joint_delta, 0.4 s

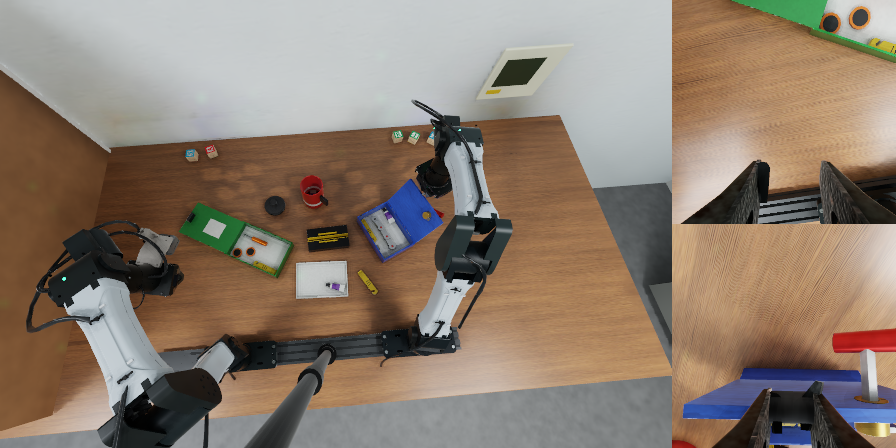R joints -10 123 112 -79 0 56, 411 -321 144, 0 -1 -100, -91 -41 0, 24. L joints 36 73 71 -79 9 47, 200 362 214, 20 -3 -98, -20 -98 -1, 35. Camera 55 -27 896, 34 -2 -94, -8 -100 -1

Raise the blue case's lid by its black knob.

R496511501512497495496 L500500500500500500501
